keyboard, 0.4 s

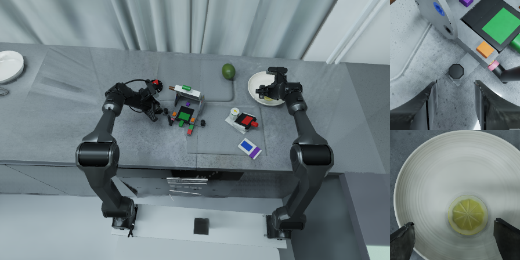R 333 800 615, 0 80 59, 100 0 0, 74. L -145 807 532, 51 82 27, 44 2 -90, 31. Camera 873, 1 88 47, 100 -1 0

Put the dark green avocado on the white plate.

R> a50 r12 w17 i6 q3 z8
